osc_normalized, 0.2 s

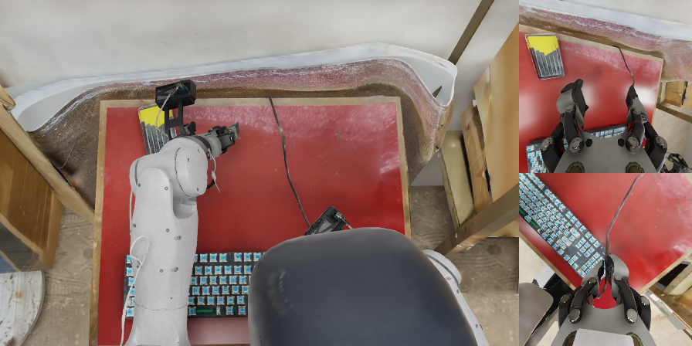R 304 -94 129, 46 40 -79, 66 -76 -1, 4. L 538 93 169, 57 -29 -77, -2 -94 35, 70. Camera 79 66 1284, 32 -4 -95, -12 -99 0

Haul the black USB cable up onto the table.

[0.000, 0.000, 0.000, 0.000, 0.000, 0.000, 1.00, 0.006, -0.177, -0.071, -0.048, 0.089, 0.094, -0.15]
